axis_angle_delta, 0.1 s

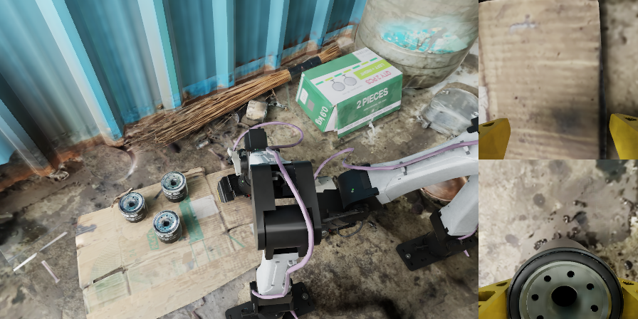R 146 35 57, 34 -5 -94, -11 -99 2, 66. L 314 195 21, 32 20 -92, 4 -98 -20, 74. Camera -149 360 842, 56 -20 -81, -34 -94 0

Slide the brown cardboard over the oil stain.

right position: 0.0 -0.1 1.5; rotation: 0.44 0.90 -0.03 0.4; gripper: 2.6
left position: 0.0 0.0 0.0; rotation: -0.91 -0.40 -0.07 0.1; gripper: 7.3
